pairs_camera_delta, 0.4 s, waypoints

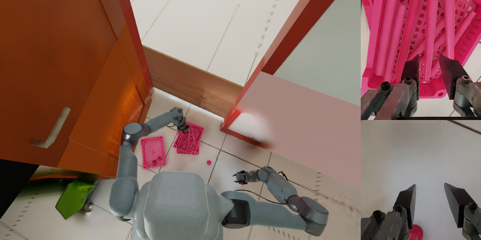R 404 440 1320, -42 35 84, -8 -93 35, 36. L 50 106 1421, 27 49 83, 96 -8 -27, 23. Camera 1491, 0 -36 -93

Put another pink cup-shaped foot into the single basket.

R: position x=+107 y=+28 z=+6 rotation rx=+0.4 ry=+3.9 rz=-4.8 grip=+1 | L: position x=-1 y=+0 z=+1 rotation rx=-0.1 ry=-0.1 rz=+0.0 grip=+1
